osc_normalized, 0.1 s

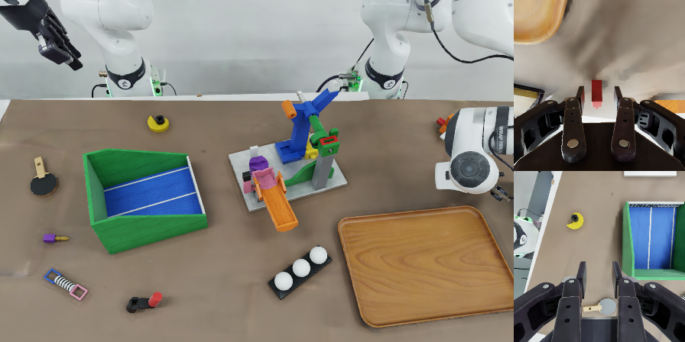R 350 -394 340, -11 32 -94, 95 30 0, 30. L 447 589 23, -40 57 -72, -83 -56 2, 39. Camera 1030 -45 896, -58 3 -82, 2 100 2

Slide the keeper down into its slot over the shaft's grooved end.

[0.000, 0.000, 0.000, 0.000, 0.000, 0.000, 0.31, 0.000, 0.000, 0.000, 0.000, 0.007, -0.008, 0.10]
